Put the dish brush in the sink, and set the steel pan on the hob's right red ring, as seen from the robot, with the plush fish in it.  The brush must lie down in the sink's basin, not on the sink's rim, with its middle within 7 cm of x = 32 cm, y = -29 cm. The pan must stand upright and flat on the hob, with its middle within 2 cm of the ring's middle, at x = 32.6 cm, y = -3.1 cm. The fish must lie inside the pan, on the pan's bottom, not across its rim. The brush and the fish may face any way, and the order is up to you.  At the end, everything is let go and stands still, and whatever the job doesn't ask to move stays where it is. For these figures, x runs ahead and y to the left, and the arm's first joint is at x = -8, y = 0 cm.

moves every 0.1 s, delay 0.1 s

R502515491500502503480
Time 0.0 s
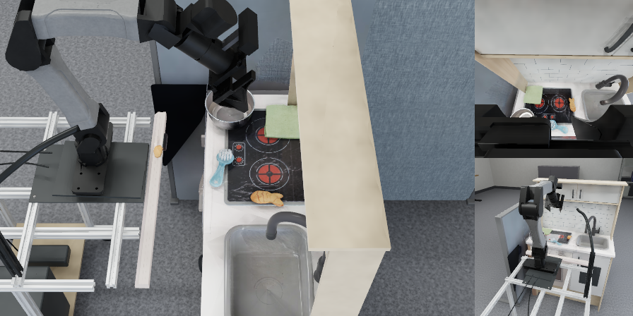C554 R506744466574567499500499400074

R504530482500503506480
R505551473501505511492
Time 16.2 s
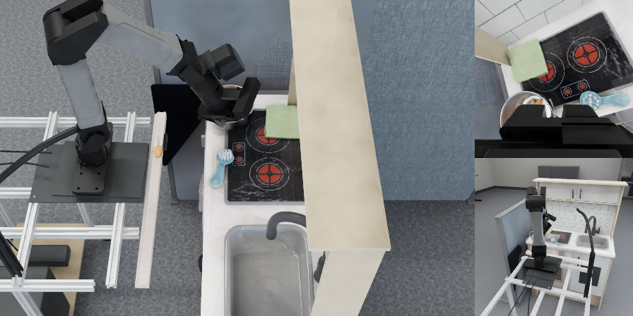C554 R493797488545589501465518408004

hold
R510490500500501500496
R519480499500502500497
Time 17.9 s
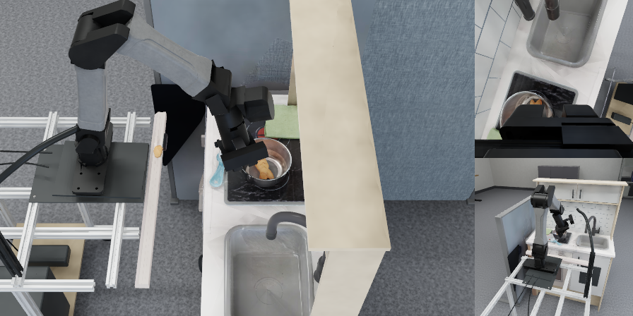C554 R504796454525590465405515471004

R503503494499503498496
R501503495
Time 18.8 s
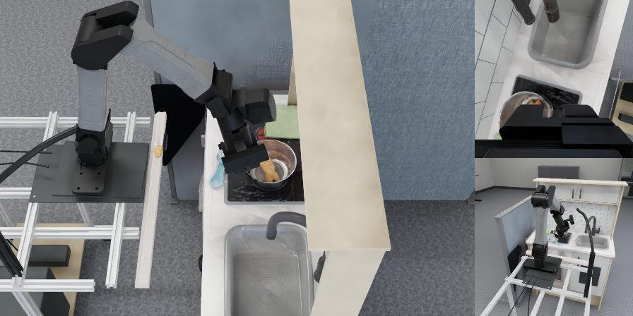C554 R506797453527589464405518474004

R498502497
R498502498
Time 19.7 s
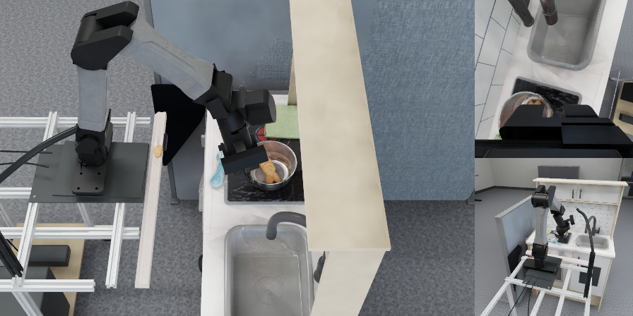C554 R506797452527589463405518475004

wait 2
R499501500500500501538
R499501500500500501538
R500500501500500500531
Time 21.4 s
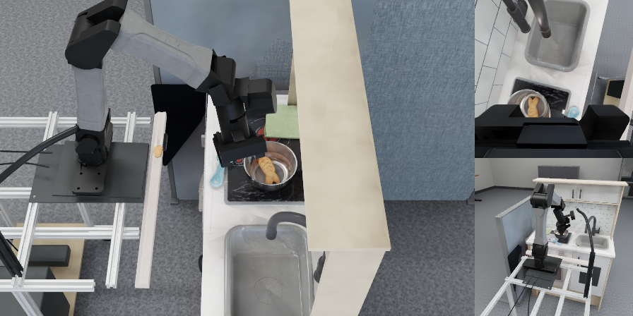C554 R501787453517591462403508477042

R486489521491520511500
R490501519491523513500
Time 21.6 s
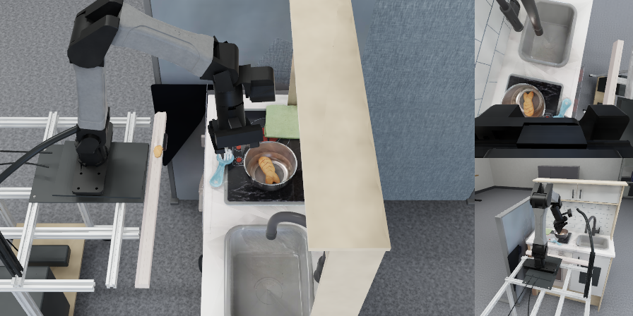C554 R497783457506591458402499482042

R493509517491524513500
R499512512492521510500
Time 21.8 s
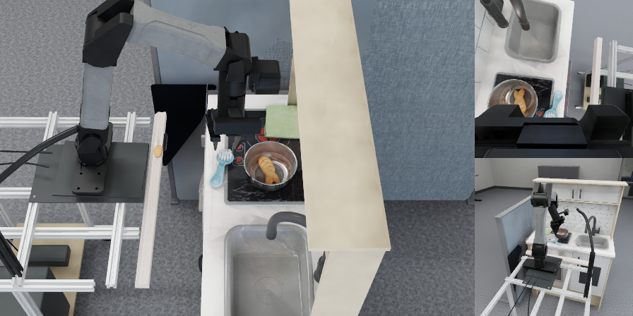C554 R493783460491589454401486492042

R502512510493518508500
R504509506495513504500
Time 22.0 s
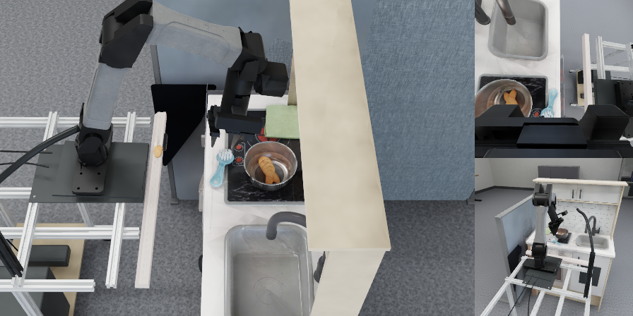C554 R491785463479585452403477502042

R503507505497509502500
R502504504499505500500
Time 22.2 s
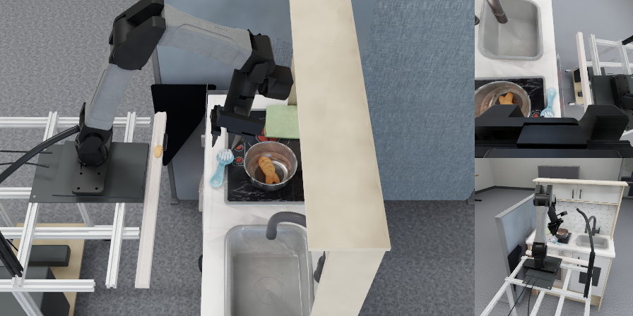C554 R491786463473583452404475509042

R503503504
R502502504
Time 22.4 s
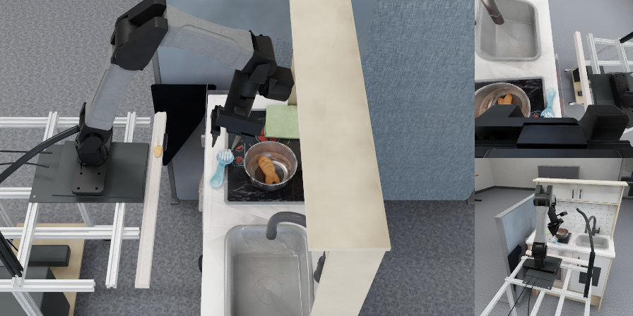C554 R491787463472583452404475511042

R502502504
R502502504
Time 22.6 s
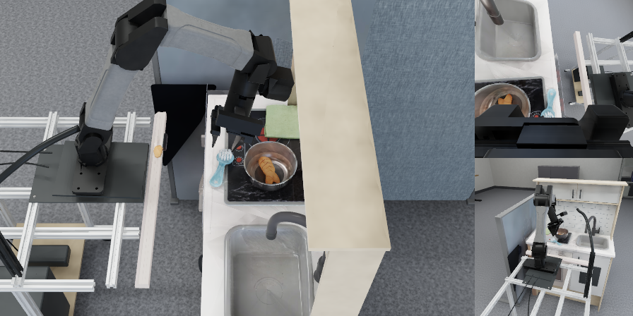C554 R491787463472583452404475512042

R502502504
R501502503
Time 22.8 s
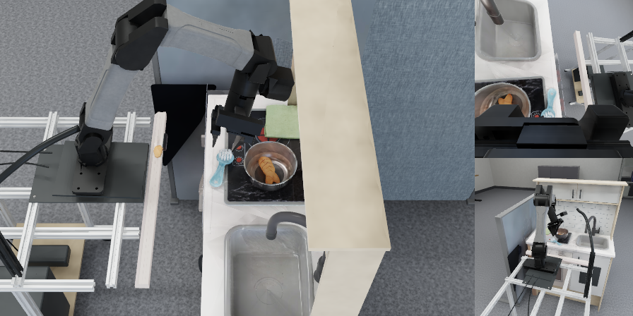C554 R492787463472583452404475512042

R500501502
hold
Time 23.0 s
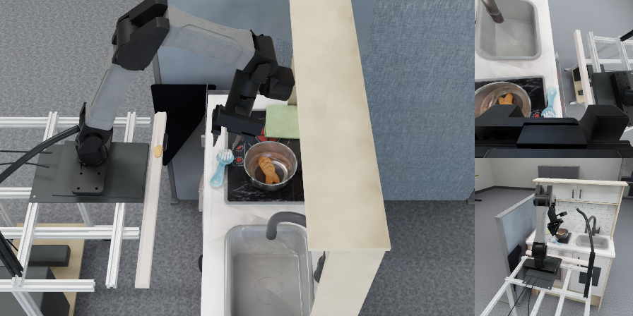C554 R492787464472583452404475512042

hold
hold
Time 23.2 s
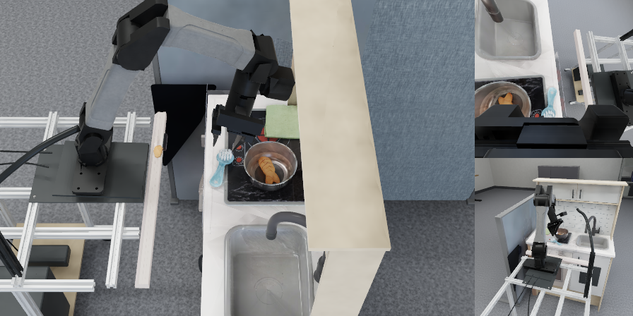C554 R492787464472583452404475513042

hold
R495496498505507499500
R491492497510513498500
R493498496512516497500
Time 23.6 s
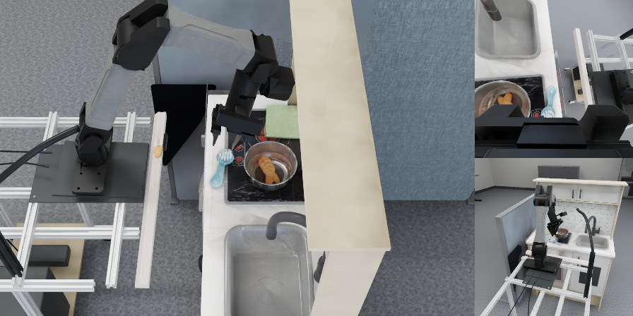C554 R491787465471584455404474514042

R497504493513516496500
R498517493510512497500
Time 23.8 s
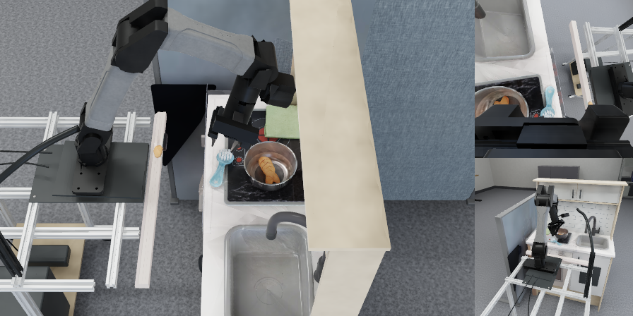C554 R491788464467587462406474521042

R497528492508508498500
R490531492505503500500
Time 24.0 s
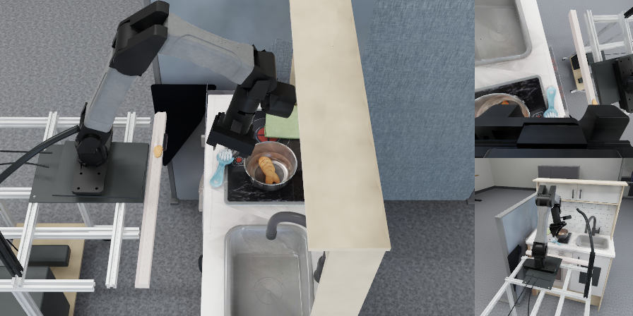C554 R492791462468590469406476526042

R483532491503501503500
R482524492501499504500
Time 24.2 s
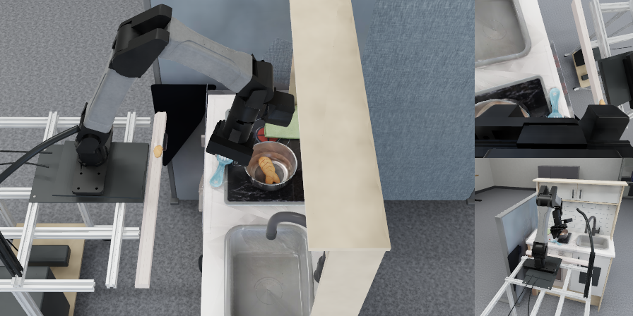C554 R493795461470591471407478528042

R485516493501499504500
R489511495501499503500
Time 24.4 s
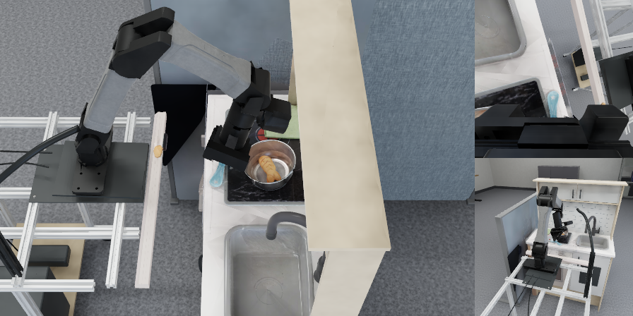C554 R491798461469591472407477528041

R491508496501499503500
R491506496501499503500
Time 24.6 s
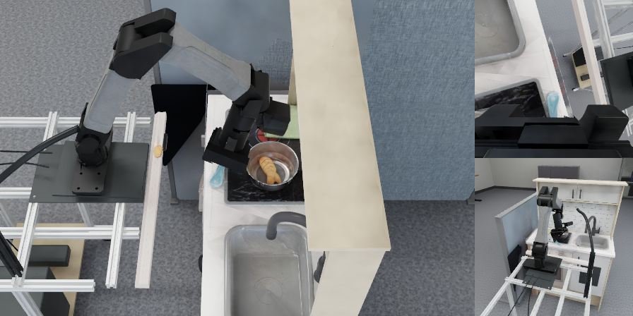C554 R490799460468591472407476528041

R492505496
R492505496
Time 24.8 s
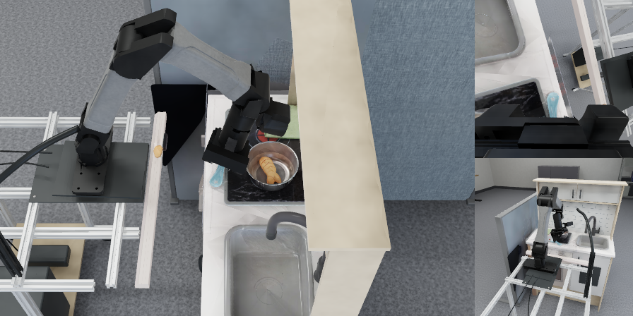C554 R490799460468591472407476528041

R492505496
R493504497
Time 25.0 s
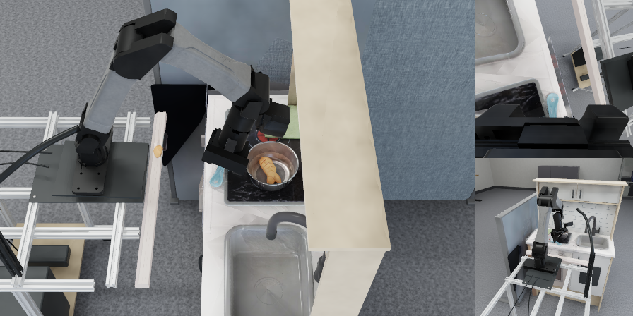C554 R490800460468590472407475528041

R496502499
R498501500
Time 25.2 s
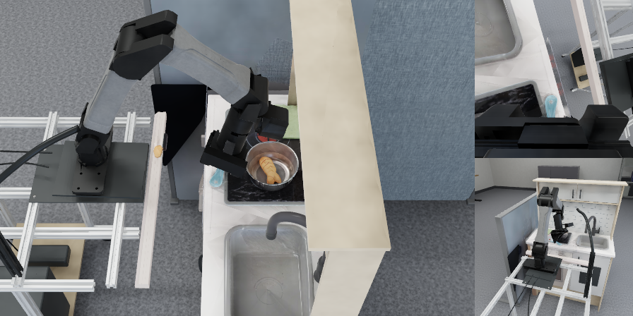C554 R489800460467590473407474527041

hold
hold
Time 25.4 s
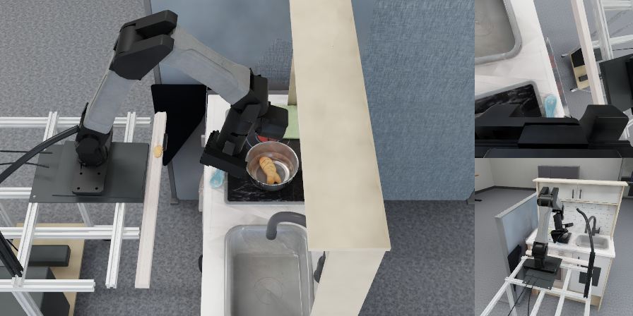C554 R488801460466590473407474527041

hold
hold
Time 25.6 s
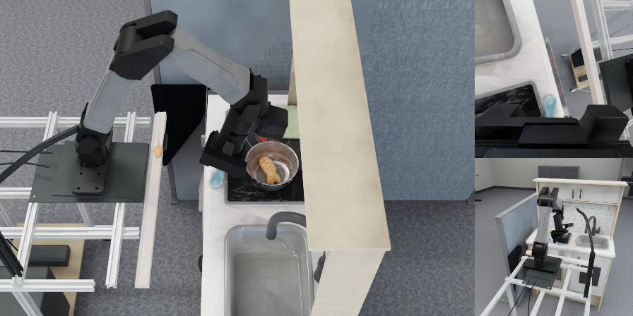C554 R488801460466590473407474527041

R500500500500500499460
R500500500500500499460
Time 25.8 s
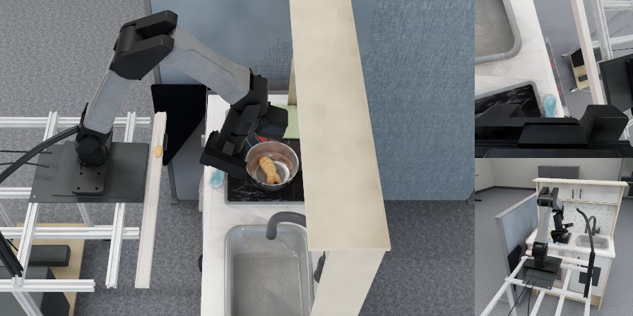C554 R488801460466590473407474527034

R500499500500500500474
R501498500500500500487
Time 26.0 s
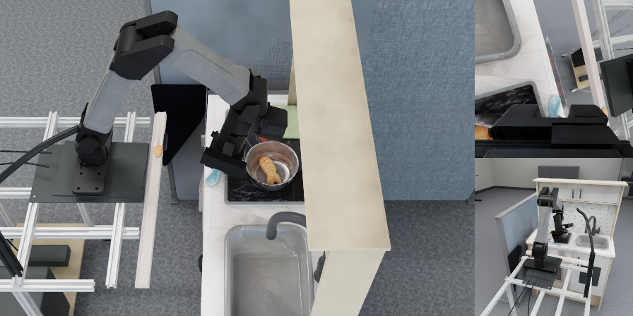C554 R488801460467590473407474527014

R502498500500500499487
R502498500500500499487
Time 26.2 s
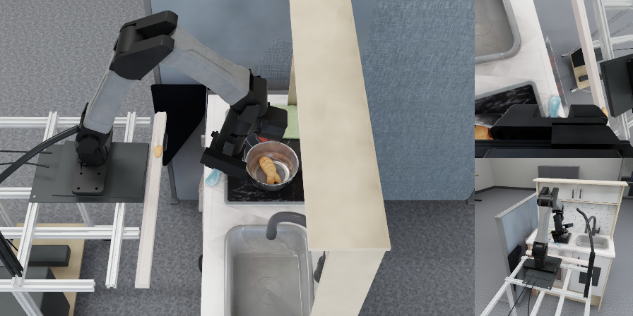C554 R488801460467590473407474527014

R510487498
R517476497
R517470489500500497490
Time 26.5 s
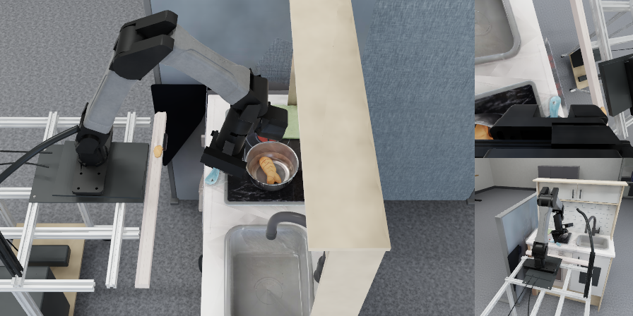C554 R488799459466590473408473527013

R512471481501499495490
R495473464502498495490
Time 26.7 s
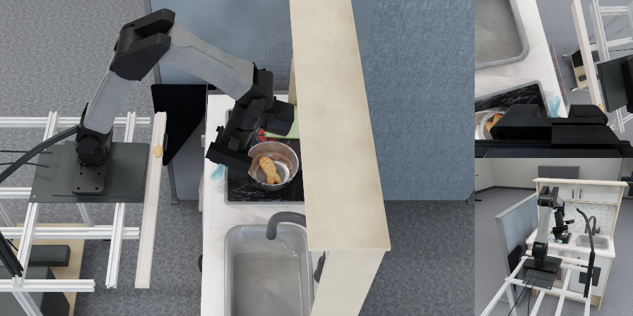C554 R491795458467590473407474528013

R488469450503497492490
R489469438503496490490
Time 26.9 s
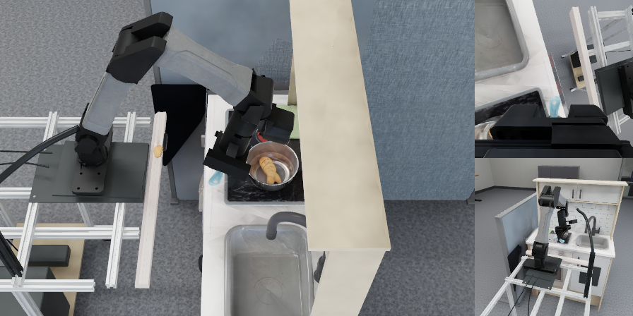C554 R490792452468591476408475529013

R490476434503495492490
R498488434503495494490
